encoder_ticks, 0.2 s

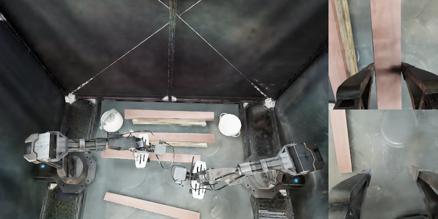R joints 11 -5 23 -6 59 21, -53 -109 159, 2 24 -97, 99 -13 -1, 62. L joints 11 -1 25 -2 53 15, 67 98 134, 0 -25 -97, -100 4 -1, 41. Camera -190 11 1251, 41 1 -91, 3 -100 0
2172,1986,2315,1982,2719,2287,62,2174,2034,2332,2021,2653,2223,41

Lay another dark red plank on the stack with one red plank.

2201,2055,2262,1967,2698,2324,63,2228,2046,2321,2007,2650,2266,28
